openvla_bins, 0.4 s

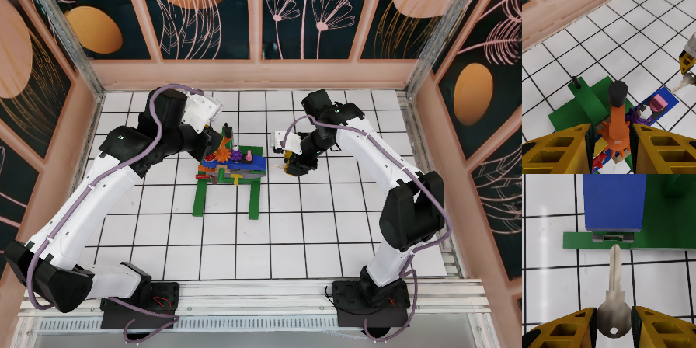R 73 -24 921, -52 42 75, 3 -86 50, 24. L -113 -94 802, 49 -18 85, 77 55 -32, 23. Camera 967, 1 -49 -87

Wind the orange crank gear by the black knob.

120 129 128 127 126 127 0 128 128 128 128 128 128 63
